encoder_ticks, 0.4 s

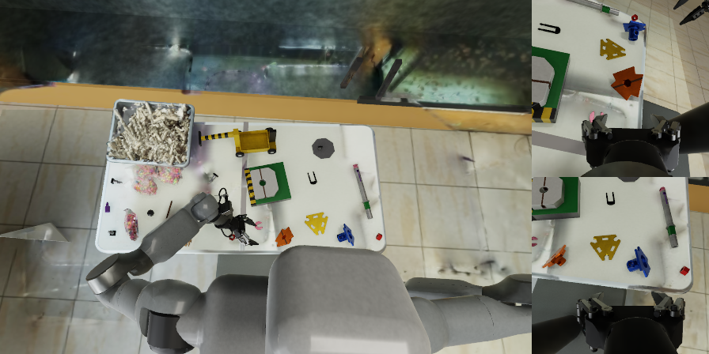R joints 17 8 -126 136 82 5 48, 180 -269 146, 37 6 -93, 18 -98 1, 89. L joints 49 -44 19 -91 -13 27 54, 261 76 78, -16 -65 -74, -92 -18 35, 84. Camera 70 47 1388, 32 0 -95, 5 -100 1
2247,2135,618,3598,2986,2107,2597,89,2602,1543,2269,1011,1903,2355,2660,84

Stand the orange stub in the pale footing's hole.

2247,2135,618,3598,2986,2107,2597,89,2449,1343,2385,1255,1974,2217,2800,89
